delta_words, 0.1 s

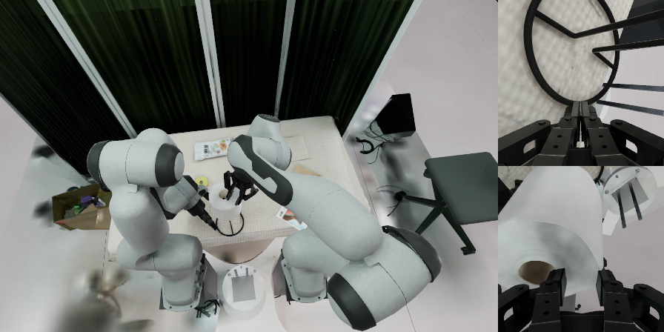R -56 874 379, -35 85 -41, 84 8 -54, 27. L -162 1163 369, 54 73 -42, 45 -68 -59, 1. Camera 1188, 0 86 51, 100 0 0

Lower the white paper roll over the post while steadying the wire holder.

R right 1 down 37 ccw 2 close 27 L left 1 down 6 tipaway 0 close 1
